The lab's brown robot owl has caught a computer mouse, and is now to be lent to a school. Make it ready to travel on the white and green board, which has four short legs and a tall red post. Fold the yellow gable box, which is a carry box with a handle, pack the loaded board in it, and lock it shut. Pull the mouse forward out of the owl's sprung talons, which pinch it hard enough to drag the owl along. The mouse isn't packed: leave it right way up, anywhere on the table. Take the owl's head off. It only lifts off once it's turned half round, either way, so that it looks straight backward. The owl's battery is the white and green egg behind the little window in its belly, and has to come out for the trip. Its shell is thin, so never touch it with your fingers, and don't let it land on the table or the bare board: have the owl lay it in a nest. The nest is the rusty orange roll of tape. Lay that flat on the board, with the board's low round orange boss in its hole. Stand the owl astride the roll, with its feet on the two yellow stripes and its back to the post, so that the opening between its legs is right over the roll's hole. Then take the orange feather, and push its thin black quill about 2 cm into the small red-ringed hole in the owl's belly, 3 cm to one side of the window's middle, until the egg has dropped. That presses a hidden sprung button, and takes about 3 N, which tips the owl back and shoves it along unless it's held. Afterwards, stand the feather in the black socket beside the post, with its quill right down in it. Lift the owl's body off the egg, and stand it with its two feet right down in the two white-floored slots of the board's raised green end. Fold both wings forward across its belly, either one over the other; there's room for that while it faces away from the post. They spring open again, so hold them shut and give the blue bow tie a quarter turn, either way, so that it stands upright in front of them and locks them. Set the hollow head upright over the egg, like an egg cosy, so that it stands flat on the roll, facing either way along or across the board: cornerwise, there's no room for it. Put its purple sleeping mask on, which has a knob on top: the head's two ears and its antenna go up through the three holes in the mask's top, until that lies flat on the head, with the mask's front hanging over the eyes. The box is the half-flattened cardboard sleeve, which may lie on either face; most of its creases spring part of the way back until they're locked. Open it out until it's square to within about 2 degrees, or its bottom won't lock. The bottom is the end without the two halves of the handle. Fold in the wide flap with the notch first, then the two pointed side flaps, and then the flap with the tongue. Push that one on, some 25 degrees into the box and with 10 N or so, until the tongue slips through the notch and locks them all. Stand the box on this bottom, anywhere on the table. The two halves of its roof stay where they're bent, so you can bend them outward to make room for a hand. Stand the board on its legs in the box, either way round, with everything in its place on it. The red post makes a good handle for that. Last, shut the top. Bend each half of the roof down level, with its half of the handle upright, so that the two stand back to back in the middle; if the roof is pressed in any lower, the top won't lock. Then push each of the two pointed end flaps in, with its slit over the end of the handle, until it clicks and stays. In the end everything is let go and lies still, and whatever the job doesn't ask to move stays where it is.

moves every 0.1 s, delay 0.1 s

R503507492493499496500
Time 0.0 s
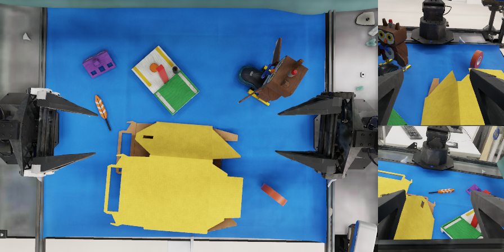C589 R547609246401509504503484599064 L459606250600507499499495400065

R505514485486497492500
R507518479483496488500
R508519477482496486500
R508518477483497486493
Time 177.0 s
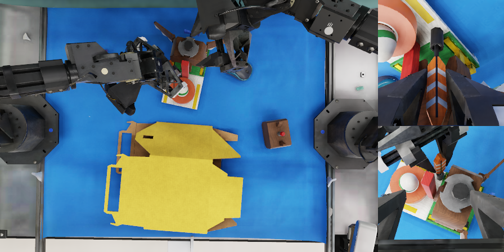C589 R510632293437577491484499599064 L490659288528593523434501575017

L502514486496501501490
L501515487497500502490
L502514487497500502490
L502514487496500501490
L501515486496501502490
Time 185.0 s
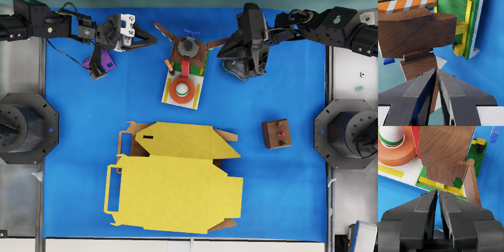C589 R526657298425566493490499599000 L481656306591542499459591506000

R500503494 L516507493495500499500
R501503494 L513505493496500499500
R500503493 L510504493496500499500
R500503494 L509504493496499499500
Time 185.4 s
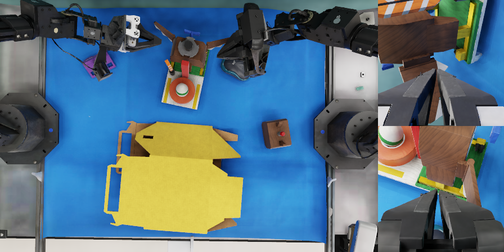C589 R526657298425566493490499599000 L483657306591542498459591506000

R500503493 L509503493495499498500
R500503493 L508504492495500498500
R500503494 L508504492495500498500
R501503494 L508503492496500499500
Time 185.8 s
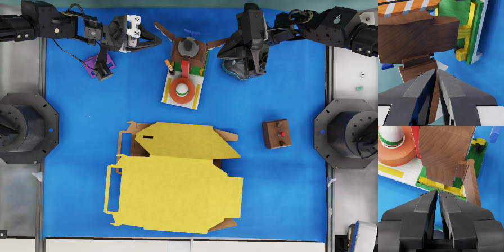C589 R526657298425566493490499599000 L483657306591541499459591505000

R500503493 L508503492496500499500
R501503494 L508503492496500499500
R500503493 L508503492496500498500
R500503493 L508503492496500498500
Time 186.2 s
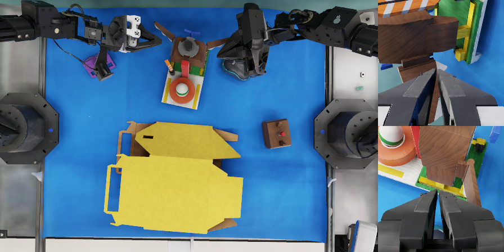C589 R526657298425566493490499599000 L483657307591542499459591505000

R500503493 L508503491496500499500
R500503493 L508503491495500499500
R501503494 L508503491495501499500
R500503494 L507503491495500498500
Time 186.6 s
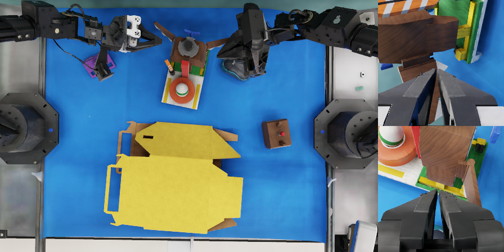C589 R526657297425566493489499599000 L483657306591542499458591506000

R501503495 L507502492495500498500
R501503495 L508502492495500498500
R501502496 L508503492495500499500
R501503495 L508503491496500499500
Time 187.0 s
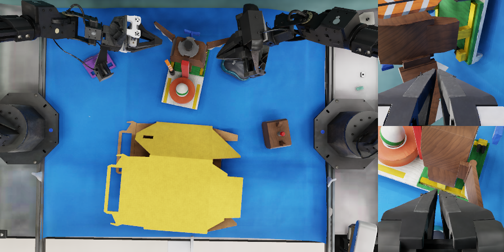C589 R526657297425566492489499599000 L483657306591542499459591506000

R501503496 L507503492495500499500
R501503496 L508503493495500498500
R501503496 L508503493495500498500
R501503495 L508502492495500498500
R502503496 L507502493496500499500
R501502496 L508502493496500499500
R501502496 L508502493496500498500
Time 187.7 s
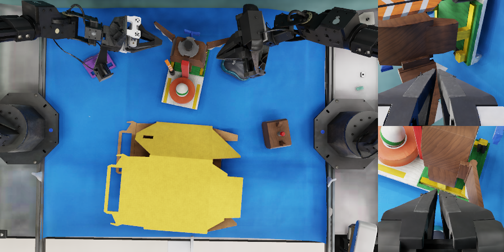C589 R526657297425566492489499599000 L483657306591542498458591506000

R501502496 L508502493495499498500
R501502496 L508502493496499498500
R501502496 L507502492496500499500
R501502497 L507502492496500499500
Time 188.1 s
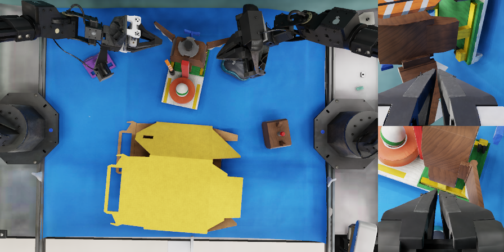C589 R526657297425566492489499599000 L484657306591541499459591506000

R501502498 L507502492495500499500
R501502498 L508502493495500498500
R501502498 L507502492495500498500
R506503505499500501500 L506502492496500499500
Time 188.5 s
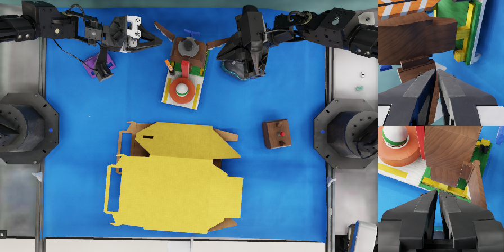C589 R526657296425566492488499599000 L483657306591542499458591506000

R510504511 L505502493496499500500
R511503518 L505502493496499499500
R510502524 L506501493496499499500
R504500526500499500500 L506500492495499498500
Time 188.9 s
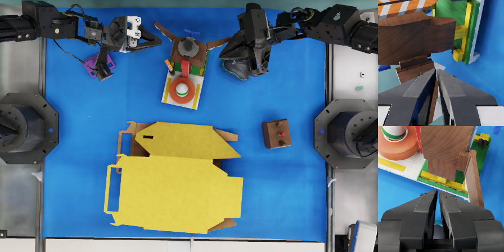C589 R528658298425565490487500599000 L483658306591543499458590506000

R501499527500497500500 L506501492495499498500
R497498526500495501500 L507500491496500498500
R494498526501495501500 L506500492496500498500
R491497525501494501500 L506500492496500498500
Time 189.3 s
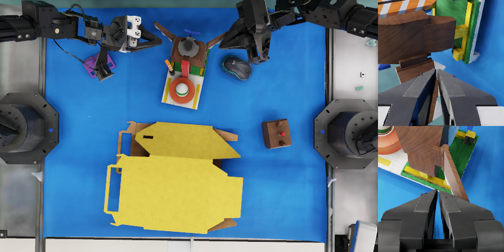C589 R528659306426565486481500598000 L483658307591542499458590506000

R488497523501494500500 L506500492496500498500
R485497519500493500500 L506501491496500499500
R484497516500492501500 L506501491496500499500
R482497511500491501500 L506501492496500499500
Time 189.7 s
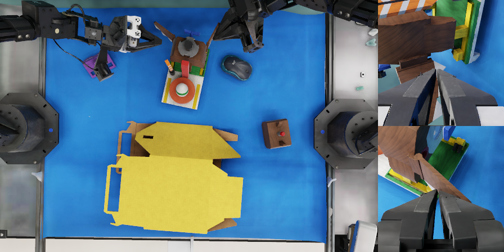C589 R523659311427565479472500596000 L483658306591543499458590506000

R480496506501491501500 L506500492495500498500
R486496504501494501500 L506500492495499498500
R486495498501493501500 L507500492495499498500
R487495496501493501500 L506500492496499498500
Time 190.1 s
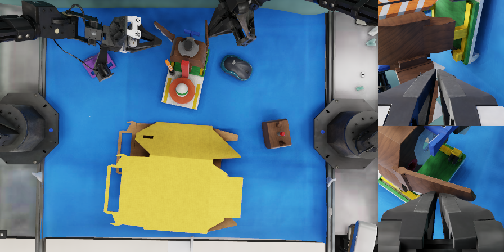C589 R519660313430565472463500593000 L483658306590543499457590506000

R487495495500493501500 L507500492496500498500
R490494496501495501500 L506501492496500499500
R493494497501495501500 L506500491496500498500
R494494495501495501500 L506501492496499498500
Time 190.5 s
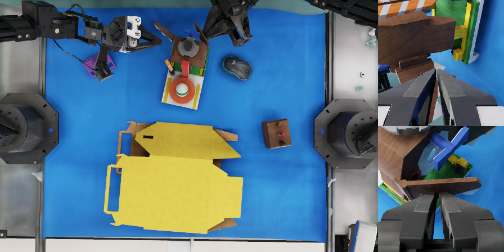C589 R516660311432565466456500590000 L483658306590543499457590506000

R495495494500494501500 L506500492496499498500
R494495492501493501500 L506500491496500499500
R494495492501493501500 L506501491495500499500
R495494495501495501500 L506501491495500499500
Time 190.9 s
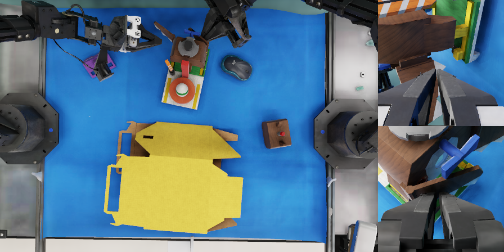C589 R515660309435565461450501587000 L483658307590543499458590506000

R496495499 L506500492496500498500
R496494501 L507500492496499498500
R497495501 L507500492496499498500
R497494500 L506500492496500498500
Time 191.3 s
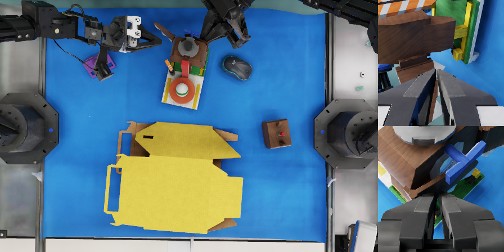C589 R515660308436565460448501585000 L483658307590543499457590505000

R497494501 L506501492496500498500
R497494500 L506501491496500498500
R497494500 L506501491496500498500
R497494500 L506501491496500499500
R497494500 L506501492496500499500
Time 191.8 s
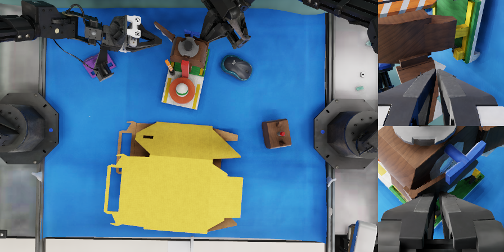C589 R515660308436565459448501585000 L483658307591542499458590506000

R497494500 L506501491495500498500
R497495500 L506500492495500498500
R497495501 L506500492495499498500
R498496500 L506501492495499499500
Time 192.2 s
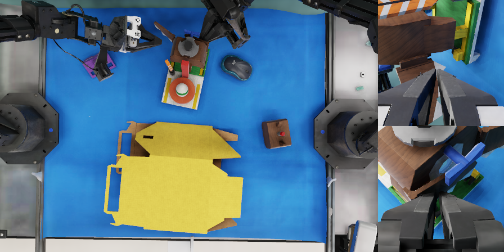C589 R514659308436565460447501585000 L483658306591543499458590506000

R498497500 L506501493495499498500
R498497500 L506500492496499498500
R499497500 L507500491496500498500
R499497500 L506501492496500499500
R499497500 L506501492496500499500
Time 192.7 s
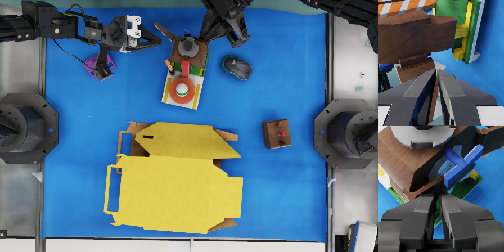C589 R514659309436565460447501585000 L483658307591542499458590506000

R499498500 L507501491496500498500
R499498500 L507500492495499498500
R499497499 L506501492495499498500
R499498500 L506500492495500498500
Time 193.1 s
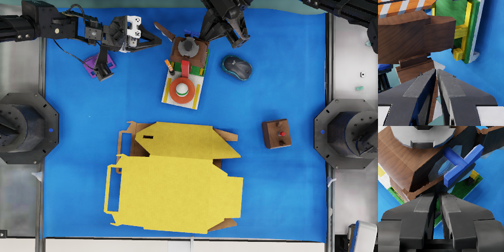C589 R514659309436565460447501585000 L483658307590543499457590506000

R499498500 L506501492496500498500
R499498500 L506501492496500498500
R499498500 L506501492496499499500
R499498500 L506501492496499499500
R499497500 L507498500495500498500
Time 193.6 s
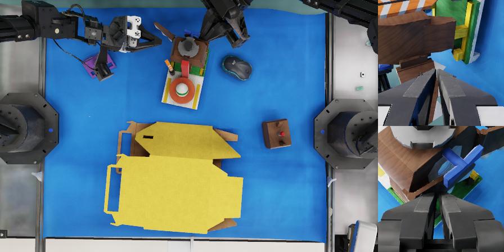C589 R514659309436565460447500585000 L483658307590543499457590506000

R499496501 L507495508495500498500
R499496501 L511495514495501498500
R499497500 L512498518496502498500
R500498500 L517500515496505498500
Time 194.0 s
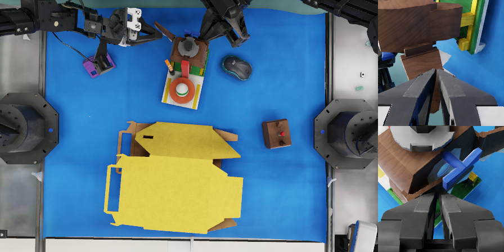C589 R514658309436565459447500585000 L484656311590543498458590506000

R500498501 L521502512495508498500
R500498501 L525503509495509498500
R500498501 L527504506495509498500
L529503501496509499500
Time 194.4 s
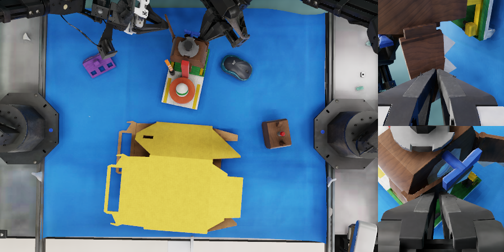C589 R514658309436565459447500585000 L489656317590543490458590510000

L531502497495509499500
L532502490495511498500
L534502484496512498500
L531502479495511498500
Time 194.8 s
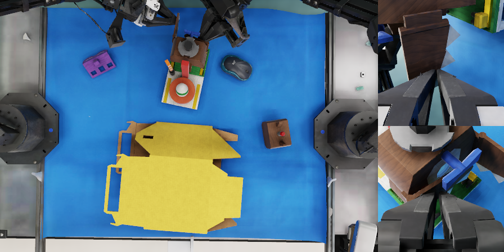C589 R514658309436565459447500585000 L495657320588543480459590514000

R500498500 L528501478495510499500
R500498500 L522500480495507499500
L519499481495506498500
L517500480495505498500
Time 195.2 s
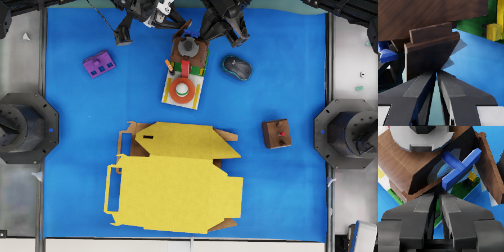C589 R514658309436565459447500585000 L500657317586543472460590518000

L517501480495505498500
L515500482495504499500
L514499481495504499500
L513500481495504499500
